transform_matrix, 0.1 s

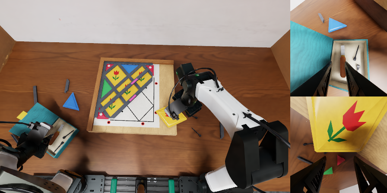R 315 -183 92, 7 -6 -100, 81 59 2, 64. L 187 402 70, 66 -8 -75, -41 -87 -26, 29. Camera 48 -1 751, 43 -1 -90, 1 -100 2
right matrix: -0.583 0.809 0.068 0.315 0.808 0.587 -0.059 -0.183 -0.087 0.021 -0.996 0.092; gripper: 0.064
left matrix: 0.636 -0.407 0.656 0.187 -0.478 -0.875 -0.079 0.402 0.606 -0.263 -0.751 0.070; gripper: 0.029

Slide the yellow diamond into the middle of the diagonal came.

right matrix: -0.578 0.814 0.057 0.311 0.813 0.580 -0.043 -0.178 -0.068 0.021 -0.997 0.092; gripper: 0.065
left gripper: 0.028
